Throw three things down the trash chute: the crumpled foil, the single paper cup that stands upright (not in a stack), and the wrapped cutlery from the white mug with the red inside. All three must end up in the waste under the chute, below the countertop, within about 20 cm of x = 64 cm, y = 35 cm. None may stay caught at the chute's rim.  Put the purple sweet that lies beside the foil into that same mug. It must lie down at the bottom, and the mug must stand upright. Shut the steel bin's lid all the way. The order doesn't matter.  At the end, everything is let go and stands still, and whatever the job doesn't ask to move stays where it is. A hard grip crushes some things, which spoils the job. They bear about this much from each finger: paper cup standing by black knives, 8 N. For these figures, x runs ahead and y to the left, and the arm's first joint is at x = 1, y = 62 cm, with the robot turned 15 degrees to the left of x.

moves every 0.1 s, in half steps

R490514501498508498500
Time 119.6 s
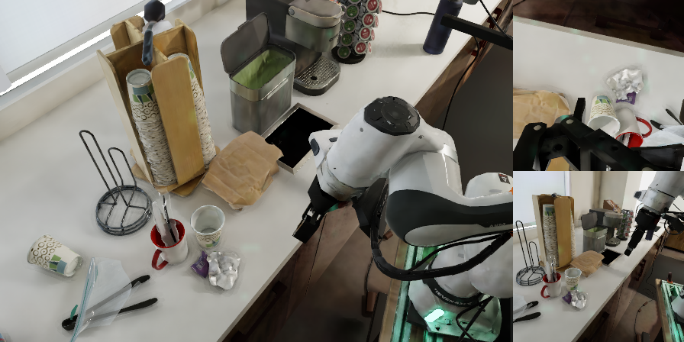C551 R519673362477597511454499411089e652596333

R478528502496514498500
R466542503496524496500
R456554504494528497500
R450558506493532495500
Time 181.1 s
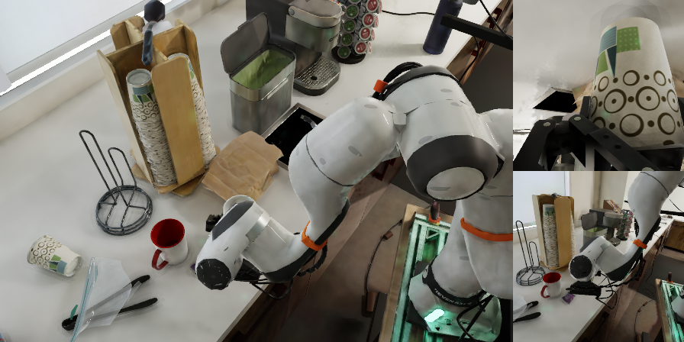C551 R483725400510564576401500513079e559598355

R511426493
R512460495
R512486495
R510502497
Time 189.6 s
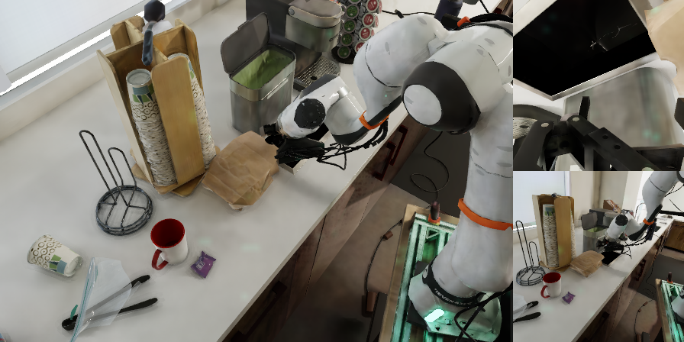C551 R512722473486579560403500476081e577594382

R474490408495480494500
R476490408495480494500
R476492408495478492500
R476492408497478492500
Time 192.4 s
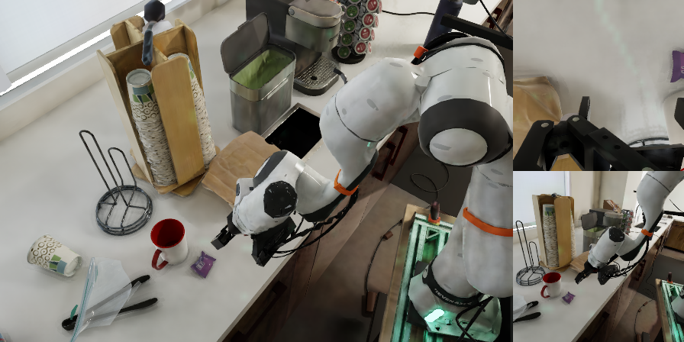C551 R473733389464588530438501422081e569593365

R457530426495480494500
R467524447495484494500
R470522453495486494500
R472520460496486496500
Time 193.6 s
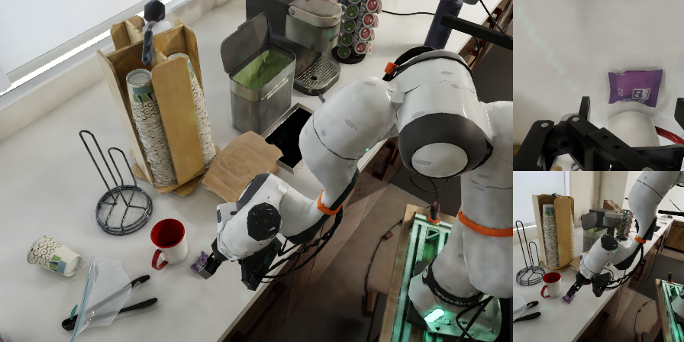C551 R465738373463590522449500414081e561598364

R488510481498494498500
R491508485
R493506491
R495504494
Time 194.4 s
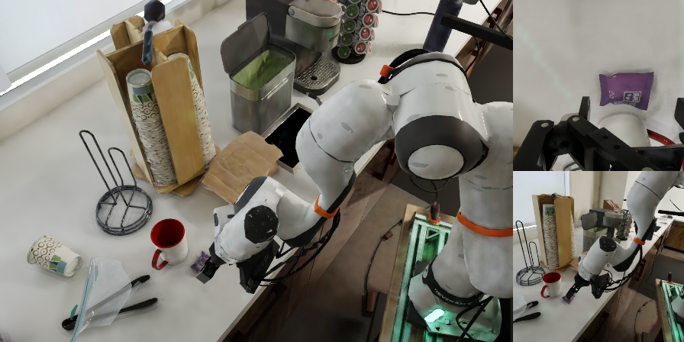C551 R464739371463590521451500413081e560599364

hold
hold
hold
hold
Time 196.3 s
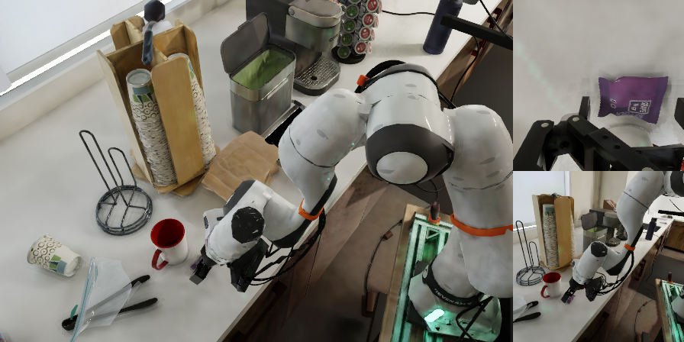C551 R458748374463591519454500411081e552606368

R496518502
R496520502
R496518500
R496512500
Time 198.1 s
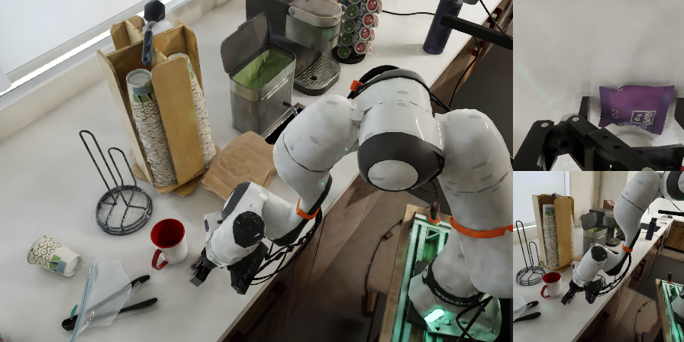C551 R457751375462591519454500411080e550608367

R500500500500498500460
R500500500500500500460
R504498500500500498460
R508500497500500498460
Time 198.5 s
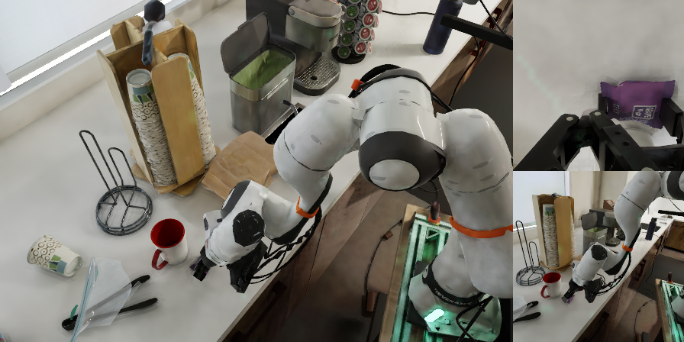C551 R457750375462590519454500411053e550608367

R508504497500500498460
R508502497500500498460
R508502497500500498460
R508502497
R508502497
R508502497
R508502497
R508468497
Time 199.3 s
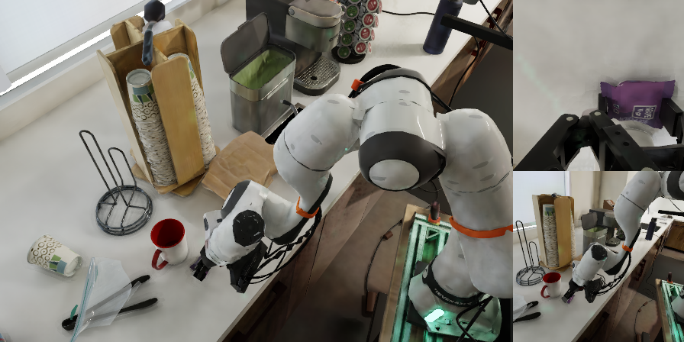C551 R457750375462590519454500411053e550608367

R508434497
R504390500500500496490
R505352508500500496490
R502334520501500492490
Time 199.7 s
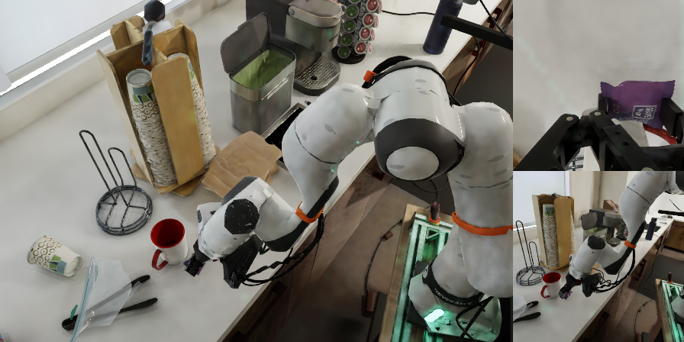C551 R453738373462591516453496412053e556603367

R502330526503500490490
R495366531498504478490
R487404531489508469490
R469442531483512461490
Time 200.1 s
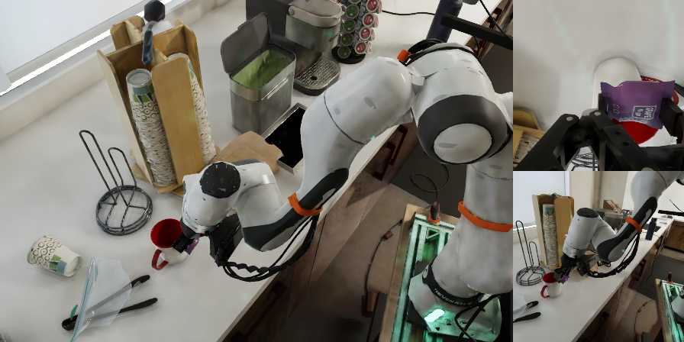C551 R451719377471594516448498415053e566595368

R451466531478512460490
R448484525481508470490
R443498519480506474490
R447508517480506476490
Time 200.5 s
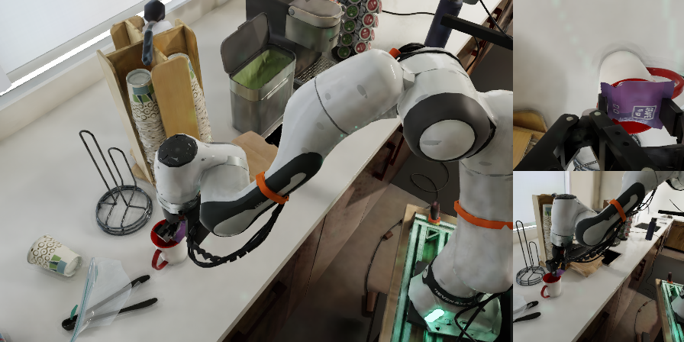C551 R446715381486599510443500418053e562599371

R451506514482506476490
R453500512484506479490
R461496508486504483490
R468500503489502487490
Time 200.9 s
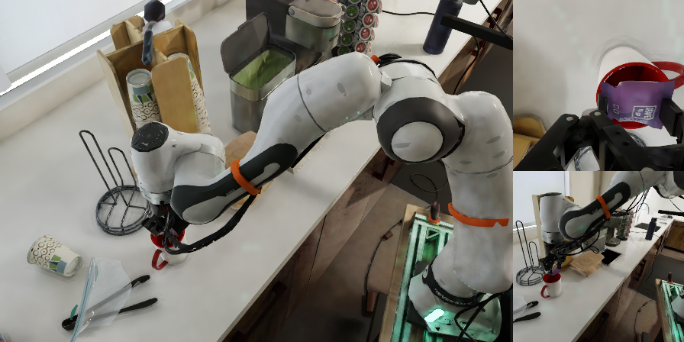C551 R441716384495600505439501421053e555606375

R476506498489500491490
R482510496491500491490
R486512495493498493490
R486510495493498493490
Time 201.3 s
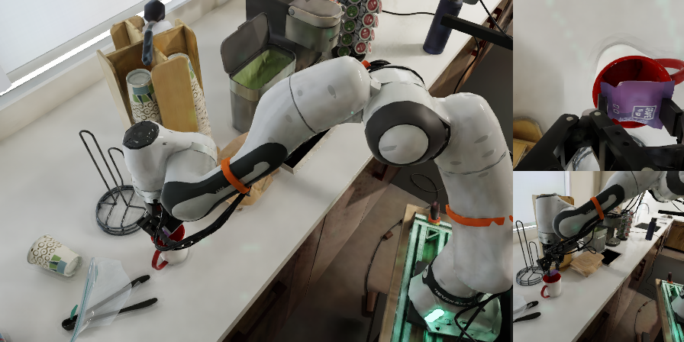C551 R438718385498600502438500421053e552609376

R490504495493498495490
R492498497495498494490
R496494496495498494490
R498492496497498494490
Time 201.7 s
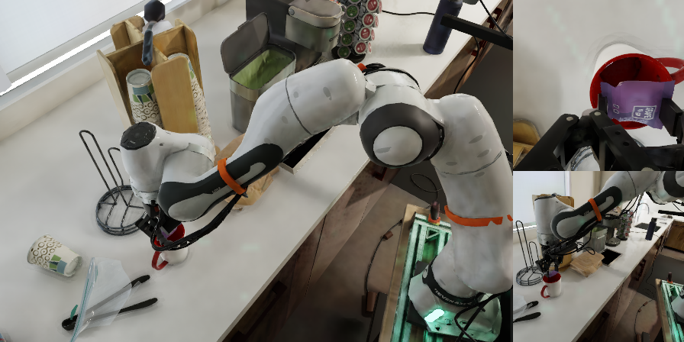C551 R437719385498600501438500422053e551611377

R498492496497496494490
R500492496498496496490
R498492496
R498496498
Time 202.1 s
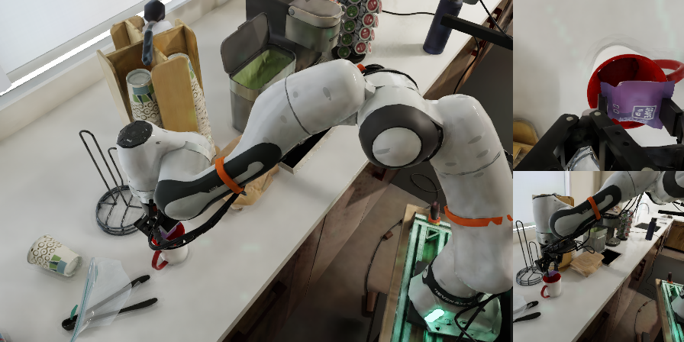C551 R437718384500600500439500421053e550612377

hold
hold
R502502502
R502502502
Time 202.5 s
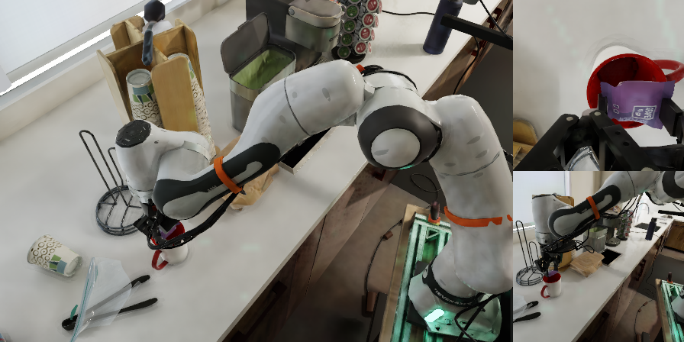C551 R437718384500600500439500421053e550612376

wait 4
R502508500
R502514502
R502520502
R502518500
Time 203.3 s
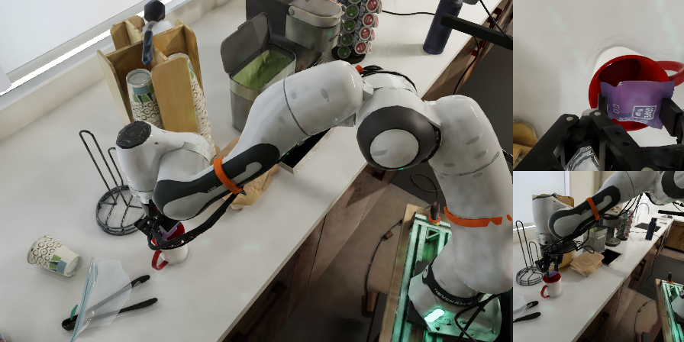C551 R438720384501600500439501421053e550612377

R502520500
R500520500
R500522500
R498522500
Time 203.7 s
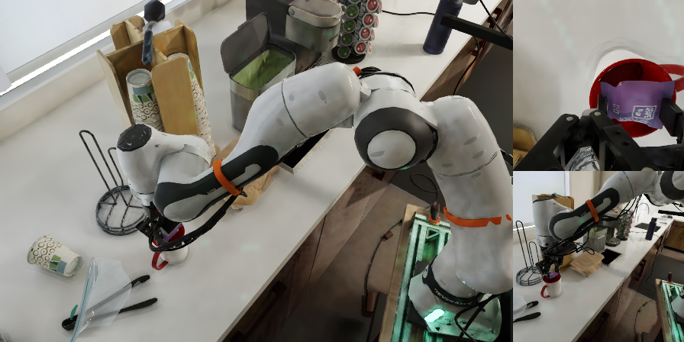C551 R438722384502600500439501421053e549613377

R498516500500500504514
R498512500500500504510
R498506500500500504510
R498504500
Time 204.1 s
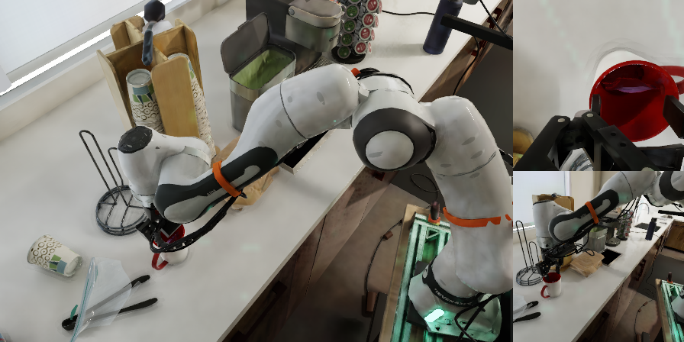C551 R438723384502600499439501421063e549614377

R498504500
hold
hold
hold
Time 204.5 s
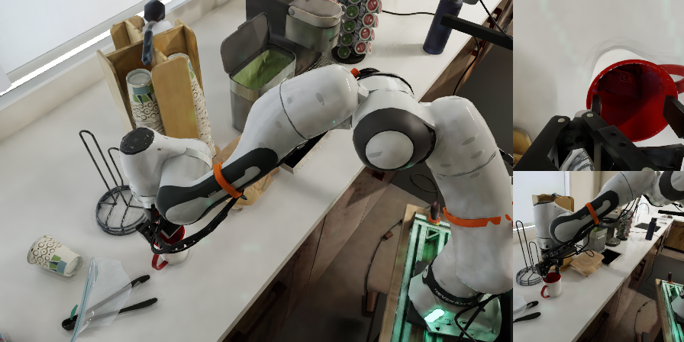C551 R437724384500600499439500421063e549614377

R502498504
R502496504
R502496504
R502496504
R502496504
R502496502
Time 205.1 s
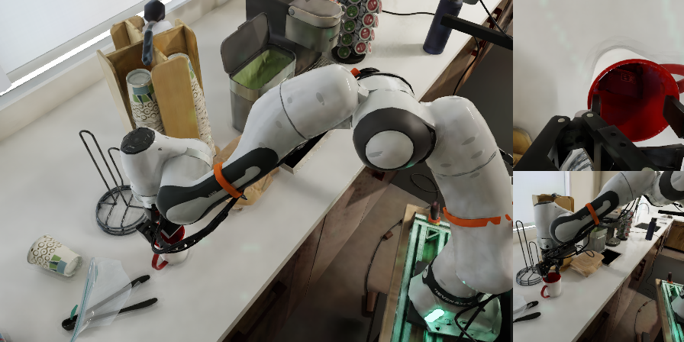C551 R437724384500600499439499421063e549614377

R502496500
hold
hold
hold
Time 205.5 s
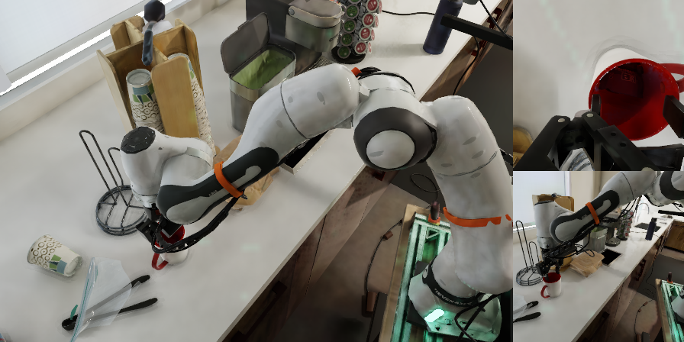C551 R438724384500600500439500421063e549613377

hold
hold
hold
R505472514502502500460
R512444525502502502460
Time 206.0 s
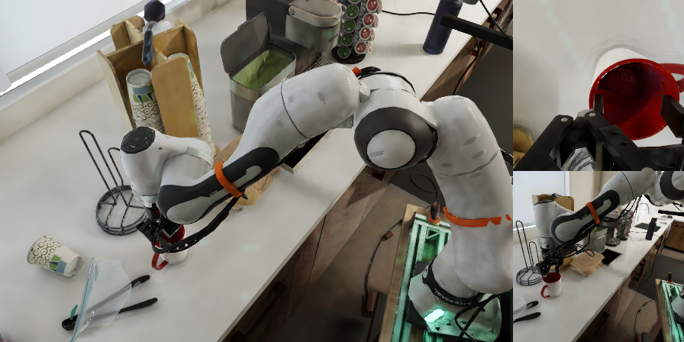C551 R438723385499600500439500421055e550612377

R524434548504504504460
R538434565507504505460
R549442574507504505460
R551450576507502505469
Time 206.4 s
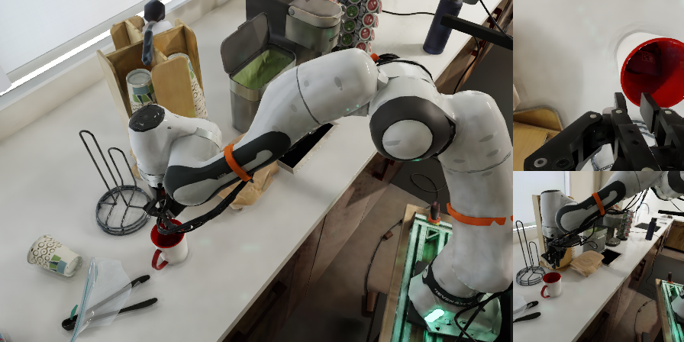C551 R441713395497600504437501423017e555607377

R547456576507502507479
R545458574507502507488
R543458574507502509500
R541458575507502509500
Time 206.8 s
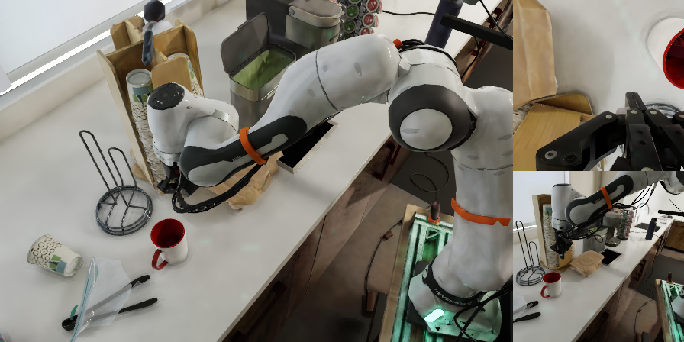C551 R447707407493599509435503424000e562601378

R541456575505502510500
R541456575505502510500
R539454573505502510500
R539454573505502512500
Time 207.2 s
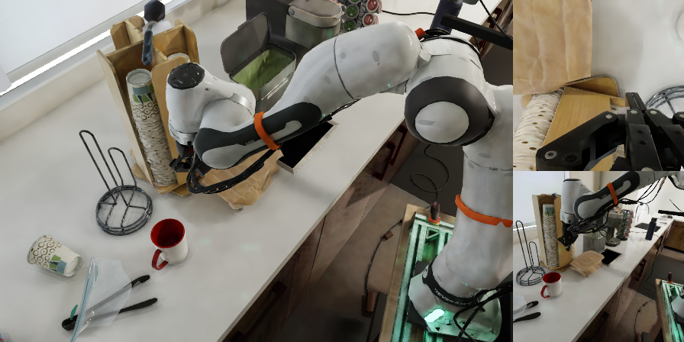C551 R453701419490598514433504426000e568597377

R536454571505502512500
R536454571503502512500
R536454571503502512500
R537454573503502512500
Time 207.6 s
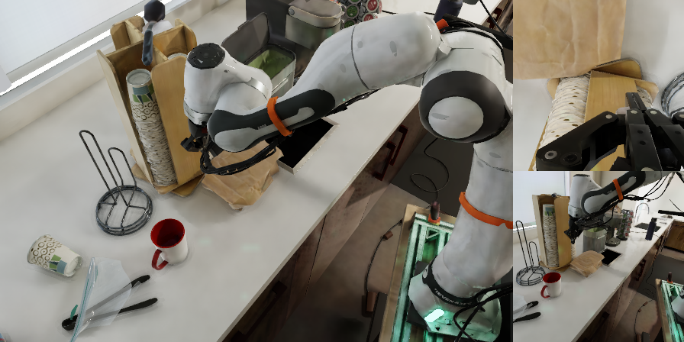C551 R459694431486597518431504427000e574593376

R537454573505502512500
R535454573505502510500
R533454573505500510500
R533454573505500512500
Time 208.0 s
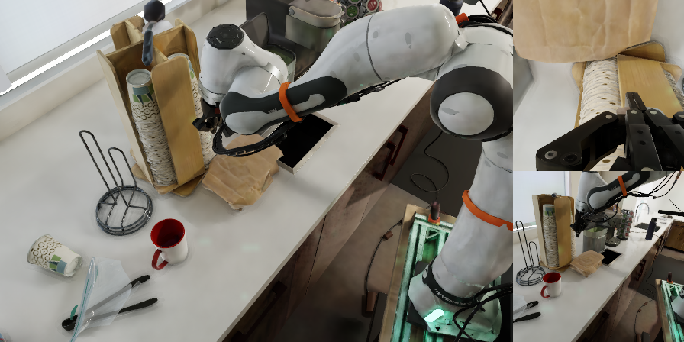C551 R465688443483596523430504429000e578591376

R531454574505500512500
R533454575505502512500
R531454576505502512500
R531454576505502512500
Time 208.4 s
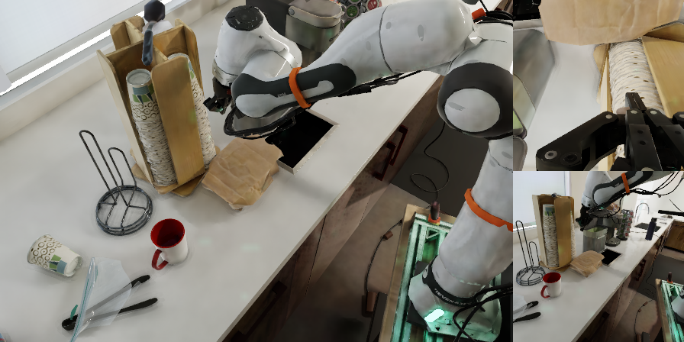C551 R471681455479594527428504431000e582590375

R529454576505502512500
R529454576505500512500
R529452576505500512500
R529452578505500512500
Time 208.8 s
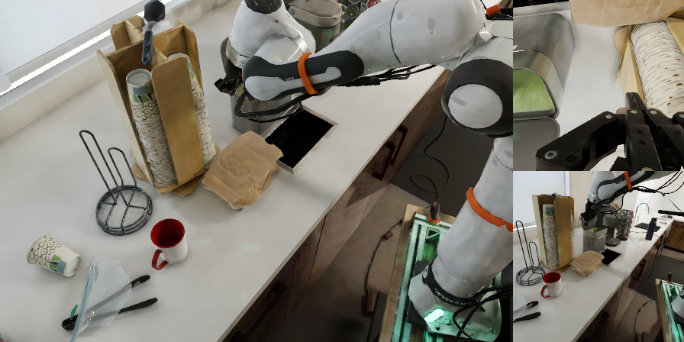C551 R477675467476592531427504432000e584589375

R527450580505502514500
R525450582505502514500
R524450584507502511500
R522450584507500511500
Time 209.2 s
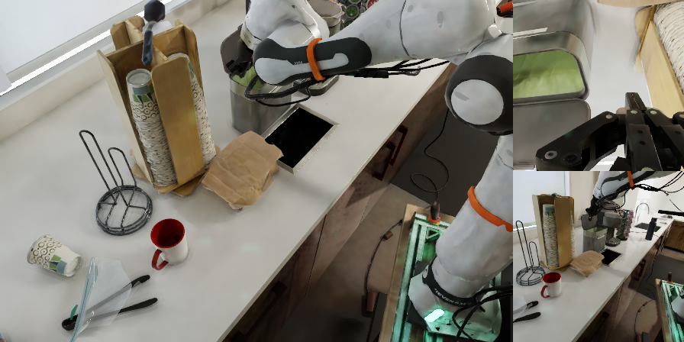C551 R484669478473589536425503434000e587588376

R520448585507500511500
R518448587505500514500
R520448589507500513500
R518450591507500511500
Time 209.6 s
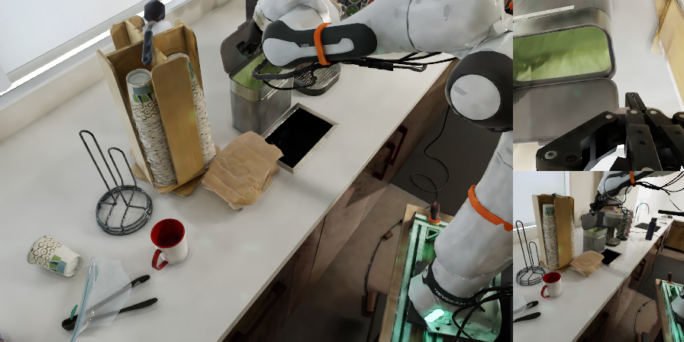C551 R490662489470586540423503436000e588588377

R518452593507500511500
R514454591507500511500
R502468572505500510500
R498472568503498510500
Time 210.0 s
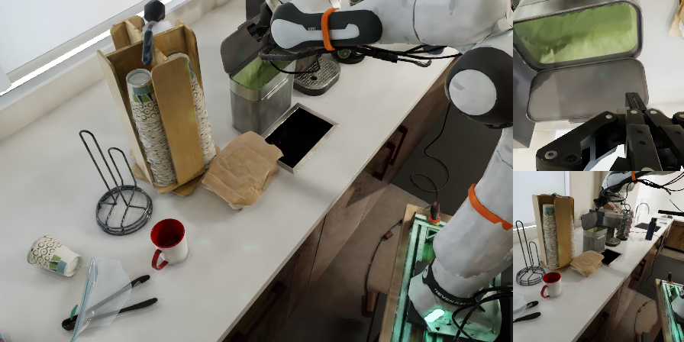C551 R495656499468584544422503438000e589588379

R494476563503498510500
R494476563503498510500
R493480557503498508500
R493484553503498508500
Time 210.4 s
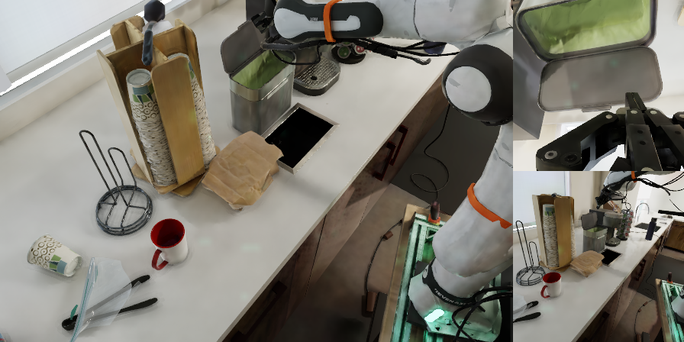C551 R498653505466582546421502438000e590589381

R490486547503498508500
R488488543503498508500
R487488539503496506500
R487488539503496506500
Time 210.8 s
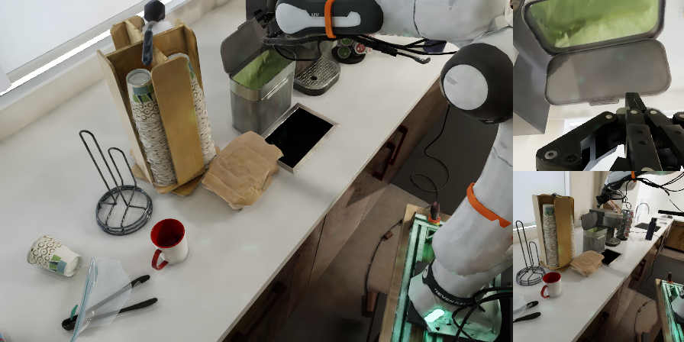C551 R499651508465581547421502439001e590590382

R489488539503496506500
R489488539501498506500
R487492533501498506500
R485494529
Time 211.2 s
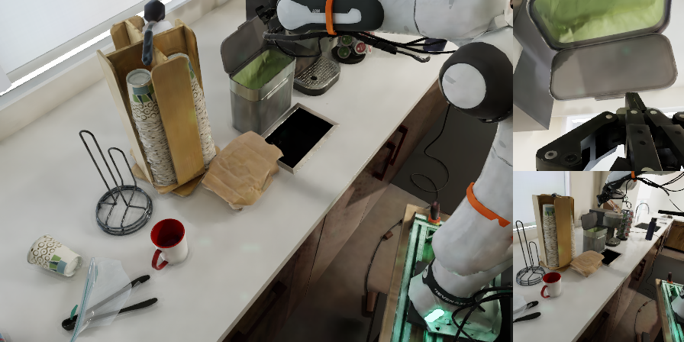C551 R500650510465581548421501439001e590590383

R482498524
R482498522
R482498522
R482498522
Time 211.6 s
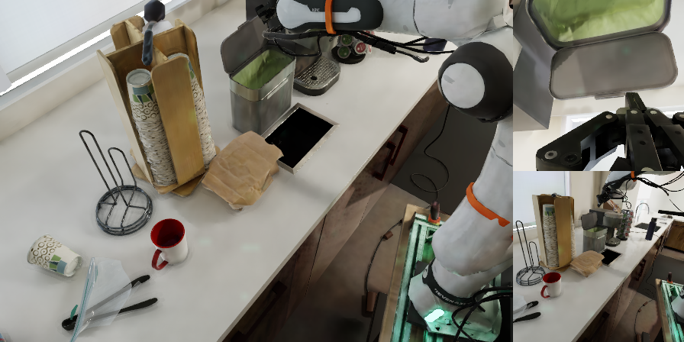C551 R499650511464580547421501439001e589590383

R486498519
R489500515
R493500509
R496500500
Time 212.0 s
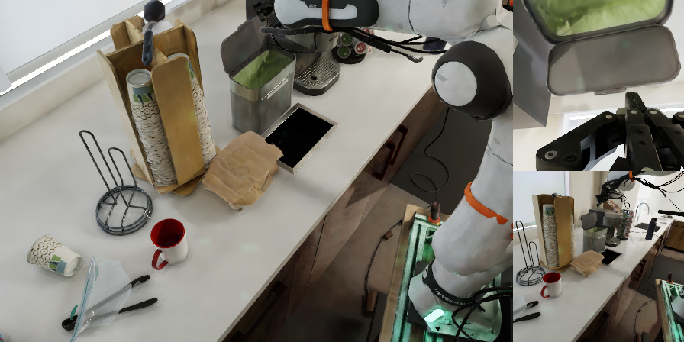C551 R498650514463580547421500438001e588592386

R498498496
R499498494
R501498494
R501500494
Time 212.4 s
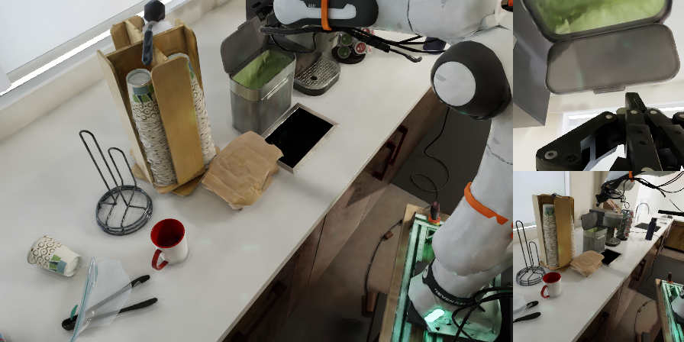C551 R497650514462580547422500438001e588592386

R503500494
R504500496
R506500495
R506500495
R504500496
R503500494
R503500494
R503500494
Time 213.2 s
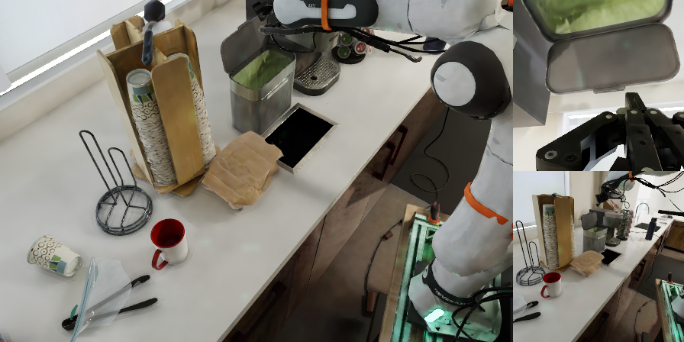C551 R497649514462580547422500438000e588592386

R503502494
R504502496
R502502496
hold
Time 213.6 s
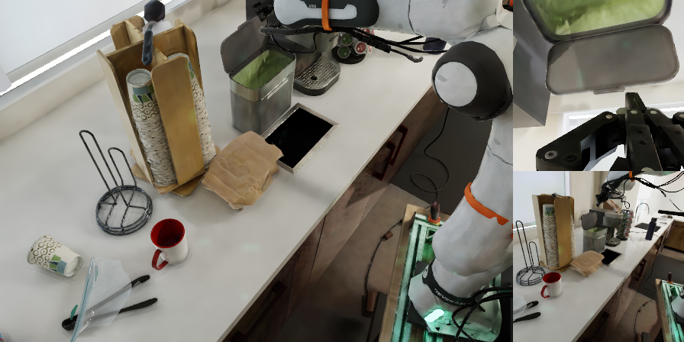C551 R497649513463580547422500438000e588592385

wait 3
R481506512
R462510523502500502500
R439514538
R422518553504500504500
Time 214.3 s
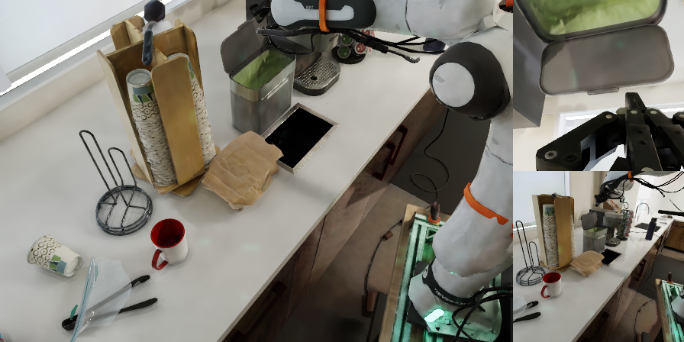C551 R494650513462580546422499437000e587593387

R414524568507502505500
R412530576509502505500
R417536578508504503500
R419538578508504503500
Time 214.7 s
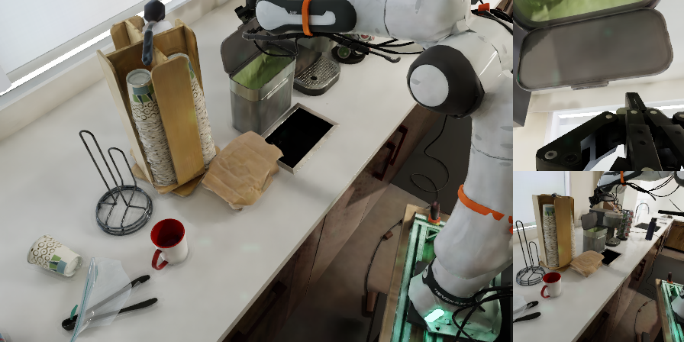C551 R484655518461579547423499437000e581599394

R424542575508504503500
R430548572508504503500
R440552568508504503500
R446556565506504503500
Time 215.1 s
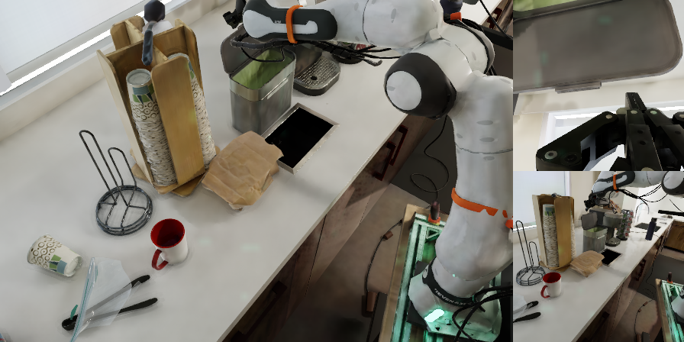C551 R476662523460579547423499437001e575607400

R449556563506504503500
R449556563508504503500
R466548549508504503500
R481540536508504503500
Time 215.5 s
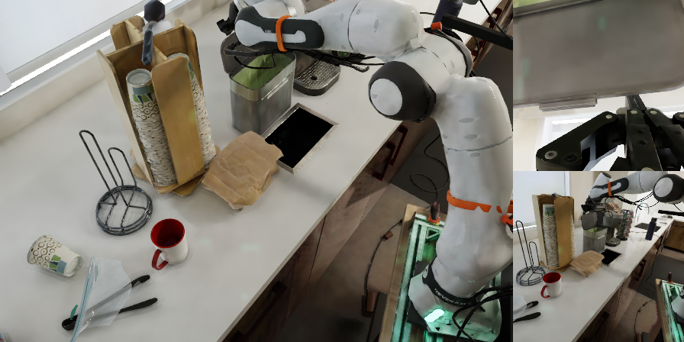C551 R471670527460579547423499437001e571614404

R506522518508504503500
R526504502506504501500
R541500486506504501500
R556498473
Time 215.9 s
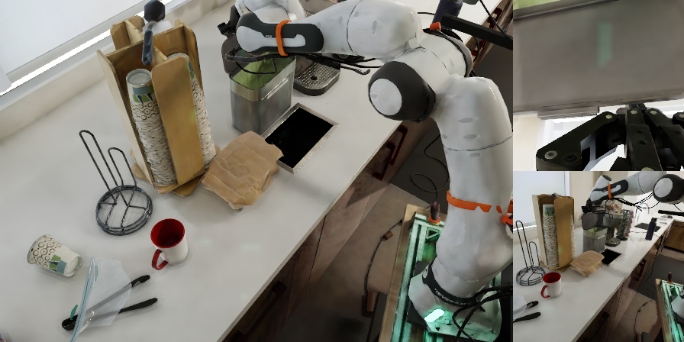C551 R472672527460577549422499437001e571613404

R565502464
R571506458
R572514453
R570518450
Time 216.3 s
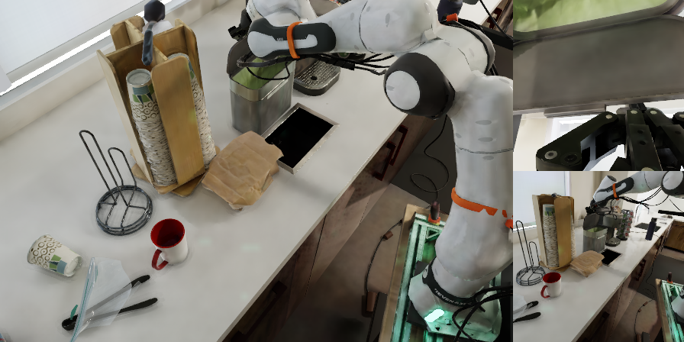C551 R481672523461577550422500438001e576606399

R569514446500500500540
R567508444500500502540
R571488439496498498540
R573470435491496493540
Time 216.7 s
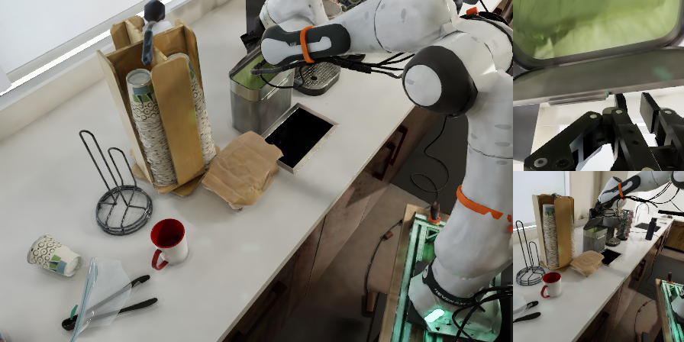C551 R490674517462579549420499439026e581599394

R556470449493496495540
R557460447489496491540
R561454442487496489540
R565452442485496487540
